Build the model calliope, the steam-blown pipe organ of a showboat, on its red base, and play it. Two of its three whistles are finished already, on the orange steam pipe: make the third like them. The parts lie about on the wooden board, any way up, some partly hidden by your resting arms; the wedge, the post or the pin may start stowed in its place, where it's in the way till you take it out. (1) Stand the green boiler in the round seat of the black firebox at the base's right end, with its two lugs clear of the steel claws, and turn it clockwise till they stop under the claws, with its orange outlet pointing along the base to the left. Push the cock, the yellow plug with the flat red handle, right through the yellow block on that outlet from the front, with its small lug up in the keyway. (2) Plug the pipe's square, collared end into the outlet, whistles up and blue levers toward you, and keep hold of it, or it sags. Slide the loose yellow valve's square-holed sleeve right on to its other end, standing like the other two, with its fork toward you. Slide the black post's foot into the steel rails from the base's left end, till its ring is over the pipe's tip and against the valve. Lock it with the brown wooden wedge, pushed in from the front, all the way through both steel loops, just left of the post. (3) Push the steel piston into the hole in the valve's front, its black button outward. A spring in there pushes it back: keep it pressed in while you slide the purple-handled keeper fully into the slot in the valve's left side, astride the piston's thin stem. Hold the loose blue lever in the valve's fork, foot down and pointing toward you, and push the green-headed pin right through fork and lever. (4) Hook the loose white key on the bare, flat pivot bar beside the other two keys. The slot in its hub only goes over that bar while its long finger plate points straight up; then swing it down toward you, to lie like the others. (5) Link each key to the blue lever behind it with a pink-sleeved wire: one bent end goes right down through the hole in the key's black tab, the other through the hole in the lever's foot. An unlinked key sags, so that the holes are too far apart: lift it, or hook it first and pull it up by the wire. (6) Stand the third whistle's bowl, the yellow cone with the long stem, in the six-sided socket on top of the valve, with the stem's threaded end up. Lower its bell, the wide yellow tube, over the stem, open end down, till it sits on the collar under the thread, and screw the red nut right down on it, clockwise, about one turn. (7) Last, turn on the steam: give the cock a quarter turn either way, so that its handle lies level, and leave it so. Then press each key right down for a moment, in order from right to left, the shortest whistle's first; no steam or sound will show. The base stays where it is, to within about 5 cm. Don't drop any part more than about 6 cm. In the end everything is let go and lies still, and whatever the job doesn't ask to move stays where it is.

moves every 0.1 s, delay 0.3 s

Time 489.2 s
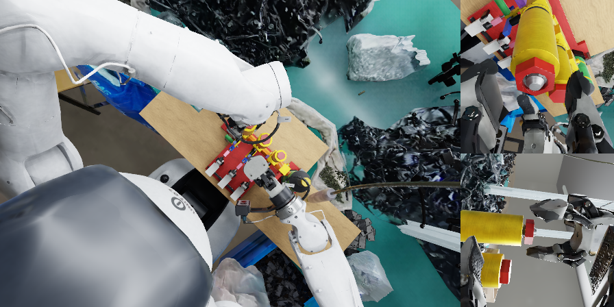C585 R511660262437498577487402487099e566620148 L513663285504600502595496532056e440566295

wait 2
L500500500500485500500
L500500500499469500500
L499499505501464500500
L499499506501464500500
L499500504501464500500
L499500504500464500500e500498496
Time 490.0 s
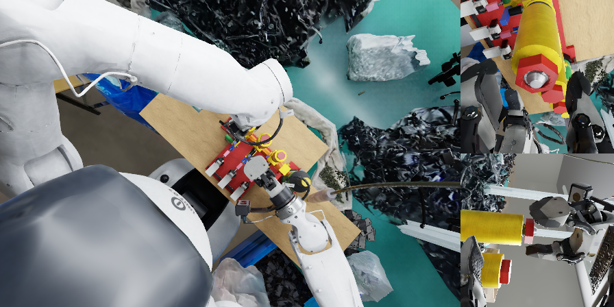C585 R511660262437498577487402487099e566620148 L514663284504600500581497558057e441564292

L498500503500465500500e500499499
L499500501499465500500
L499500501500464500500
L499500502500464500500
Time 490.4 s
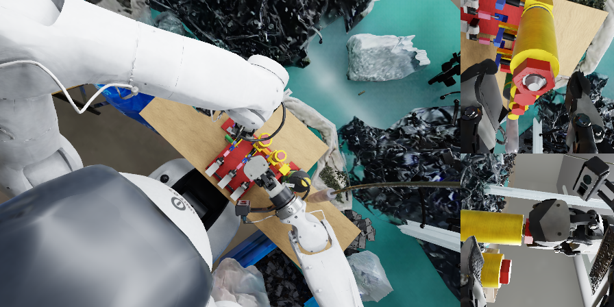C585 R511660262437498577487402487099e566620148 L514663285504600502540497592057e442561287

L499499502500464500500
L499500502500464500500
L500499503500465499500e499502505
L500499503500465499500e498504508
